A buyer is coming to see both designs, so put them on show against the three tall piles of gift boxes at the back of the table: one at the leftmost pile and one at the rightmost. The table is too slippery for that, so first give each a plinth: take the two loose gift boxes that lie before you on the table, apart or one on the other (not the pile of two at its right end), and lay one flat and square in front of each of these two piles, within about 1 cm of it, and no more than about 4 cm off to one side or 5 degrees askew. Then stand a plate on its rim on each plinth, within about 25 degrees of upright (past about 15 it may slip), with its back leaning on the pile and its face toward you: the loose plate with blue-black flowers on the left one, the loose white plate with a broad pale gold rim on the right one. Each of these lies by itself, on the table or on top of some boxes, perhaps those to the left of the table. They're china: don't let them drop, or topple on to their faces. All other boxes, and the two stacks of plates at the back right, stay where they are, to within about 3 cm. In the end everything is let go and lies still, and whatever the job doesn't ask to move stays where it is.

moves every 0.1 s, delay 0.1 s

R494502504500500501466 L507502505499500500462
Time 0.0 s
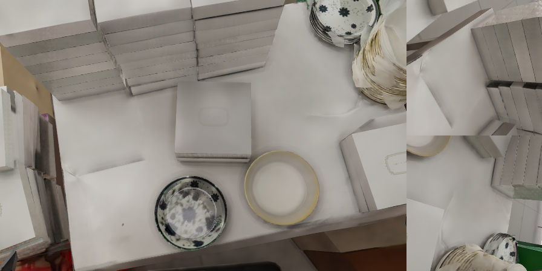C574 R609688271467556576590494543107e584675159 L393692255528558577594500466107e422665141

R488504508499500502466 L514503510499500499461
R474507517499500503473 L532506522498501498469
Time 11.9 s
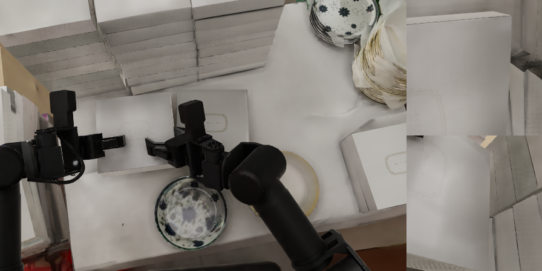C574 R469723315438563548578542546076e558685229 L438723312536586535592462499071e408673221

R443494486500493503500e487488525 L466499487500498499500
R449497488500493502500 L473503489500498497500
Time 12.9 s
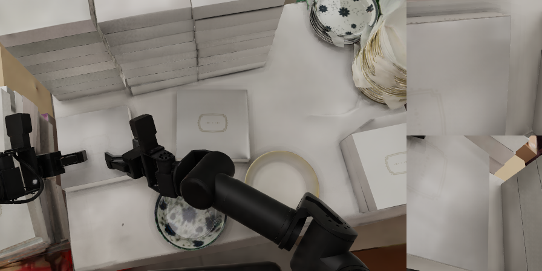C574 R444736310435562543574542552075e550675245 L413736305533586538593462505071e394665211

R499505500 L500505498
R498501499e500496506 L501503498
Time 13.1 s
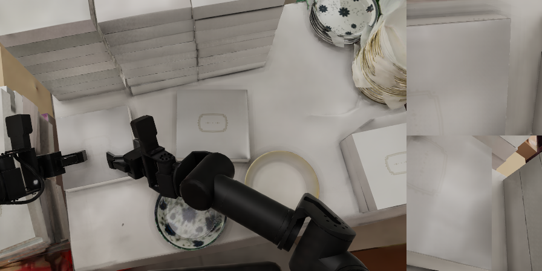C574 R444737310435562544575542551074e549675245 L413737306533586538593463505069e394665211

L501502499
R501498500 L499500499
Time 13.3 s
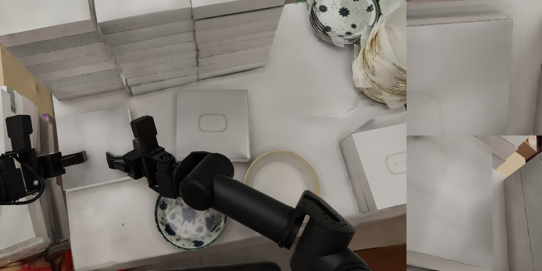C574 R444738310435562544575542551073e550674246 L413737305533586538593463505069e394665211

R503497500 L497499499
R504496500 L495498499
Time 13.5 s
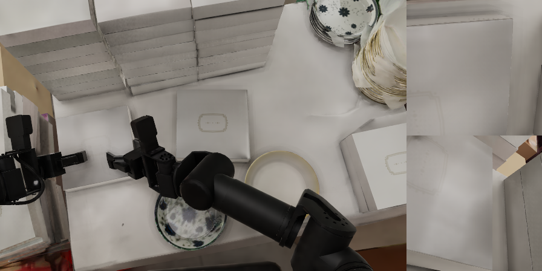C574 R445737310435562544575542552073e550674246 L413737305533586538593462505069e394665211

R503496500 L494498498
R502493499 L495492497
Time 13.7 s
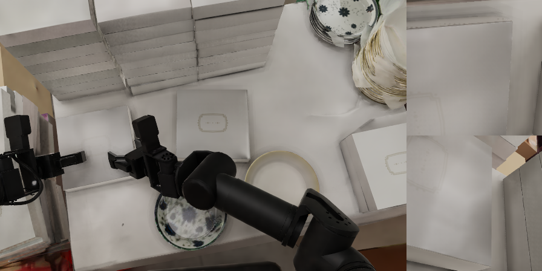C574 R445737311435562544575542552073e551674246 L412737305533586538592462505069e393665211

R501489497 L497487496
R501481495e513496506 L502481490503499503529
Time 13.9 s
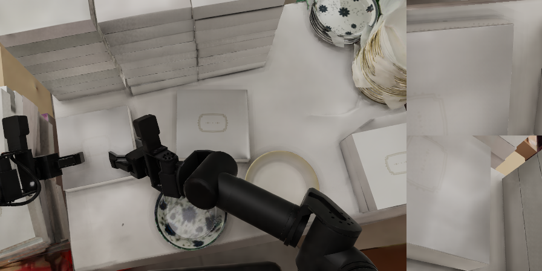C574 R446735310435563544575541552073e553674247 L411735304533586538593462505069e392664210

R501476493e515495507 L508478483505497506529
R501479495 L522489472510494512520
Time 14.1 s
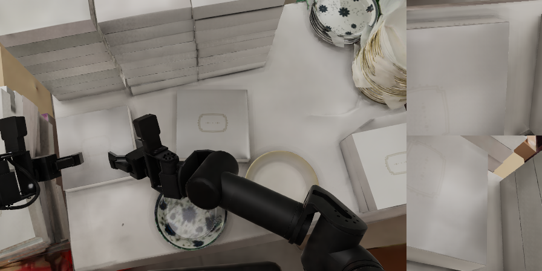C574 R447732309436563544575542551073e555674248 L412731302529587540594466506085e392664205

R499484495 L533499467514491518506
R499492497 L545510458513491518500e532532435
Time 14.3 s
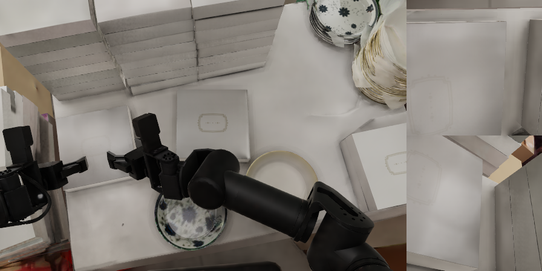C574 R447728308435563544575542551073e557673248 L416729298515585550597478509098e393668195

R499496499 L544511461515491518500e540529441
L534508471511493512500
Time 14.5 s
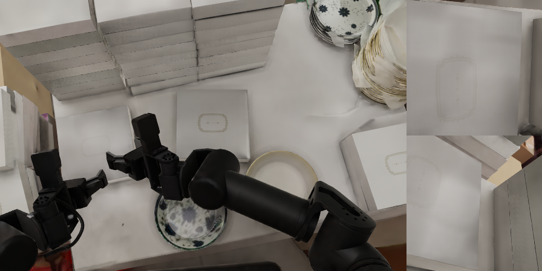C574 R447727308435562544575542552073e558673249 L424730291497580559599492515098e400674183

Re502495505 L528508477505497506500
Re502495505 L511503491503498503500
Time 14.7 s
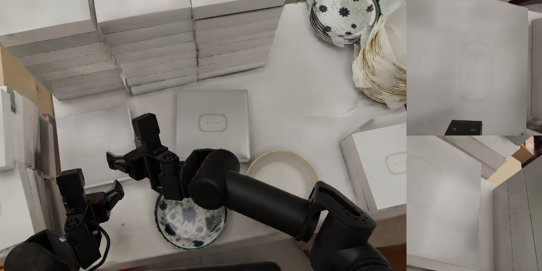C574 R447727308435562544575542552073e558673249 L430732286490577563598498519098e406677176

L506502495
hold
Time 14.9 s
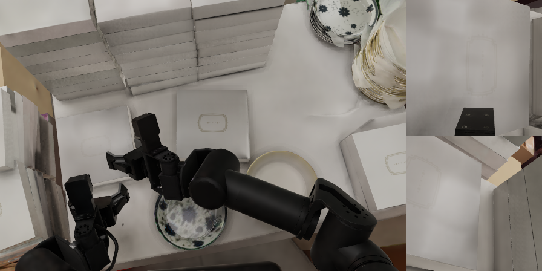C574 R447726308435562544575542552073e559672250 L433733284487575565598500520098e408678174

hold
hold
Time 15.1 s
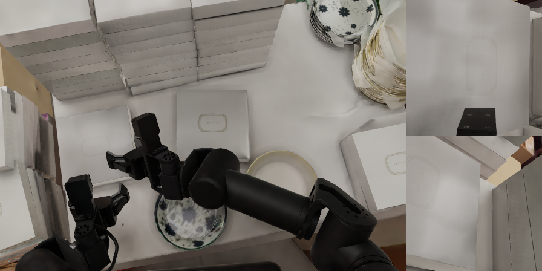C574 R447726308435562544575541552073e559672250 L433733284487575565598500520098e408678174

hold
hold
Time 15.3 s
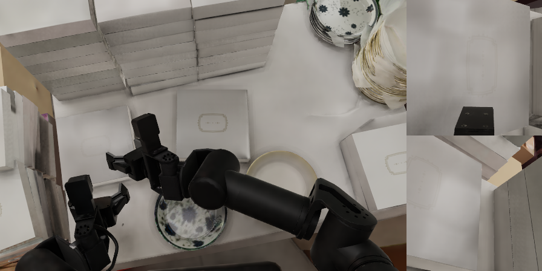C574 R447726308435562543575542552073e559672250 L433733284487575565598500520098e408678174

hold
hold
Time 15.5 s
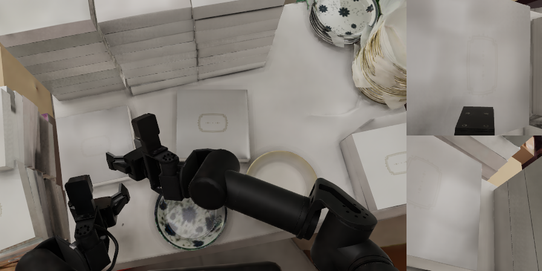C574 R447726308435562544575542552073e559672250 L433733284487575565598500520098e408678174

hold
R507497501500501500505 L500506500
R514495503 L500512500
R530492506500504499500 L503523500
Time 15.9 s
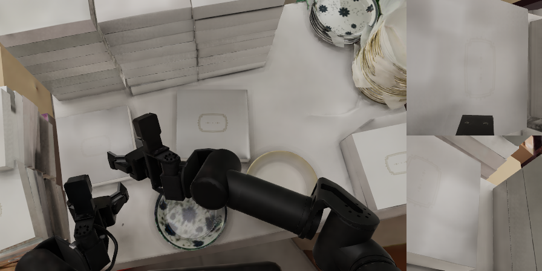C574 R449725308435562544575542551071e561672250 L432733285486574566598500521098e408678174

R543488507500506498500 L503529502
R552489508501506498500 L503525507
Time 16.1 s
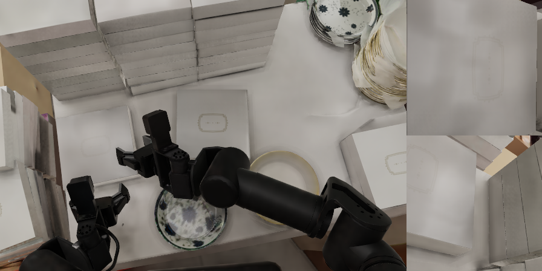C574 R456723310438563547577541549069e566672250 L432738285486574565598500521098e409679174

R557491509501507497500 L501518512
R561496509501508497500 L499508518
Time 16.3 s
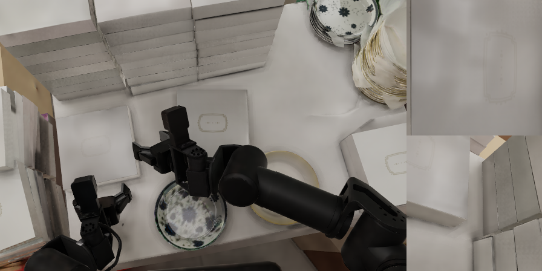C574 R464721312440563549579539546069e573671249 L432742286486575565598500521098e411680175

R561498509501508498500e538501479 L498503519
R562502509501508498500e535501477 L497501524
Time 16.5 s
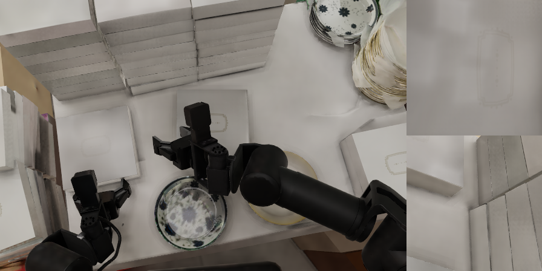C574 R480720315446564554584536541069e584670246 L431744290486575565598500521098e411681179

R562503509501508497500 L495500528
R561507509501508497500 L495499529
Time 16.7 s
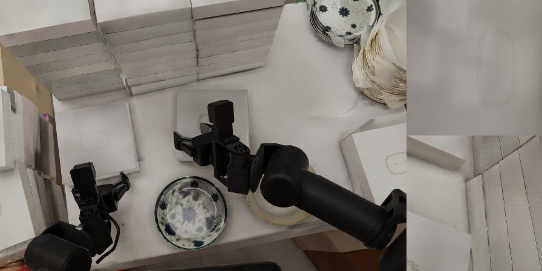C574 R493720318450565558587534536069e591670242 L430745295486575565598500521099e412682183

R560509510501508498500 L495499529
R555514507500507498500 L497499524
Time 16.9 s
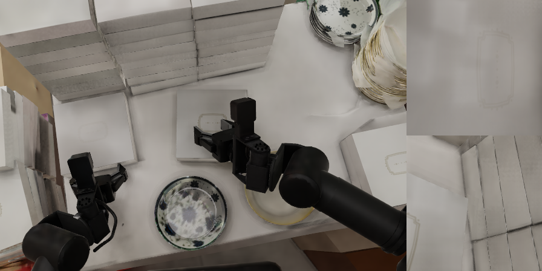C574 R502721320454565561589533533069e597669240 L429745299486575565598500521099e412682187

R550515507501506497500e516500480 L498499520e508504516
R535513504500504498500e508503484 L500500513e507504511
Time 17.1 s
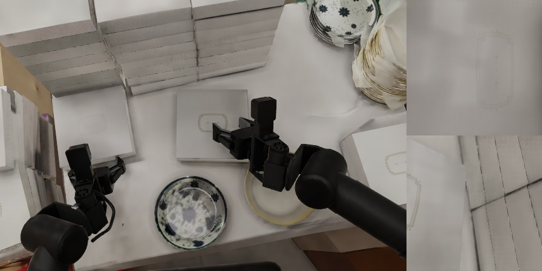C574 R516723323459565564591531528069e603667236 L427745305486575565598500521099e413683192

R524511501499504499500 L499499510
R511506501 L498499507
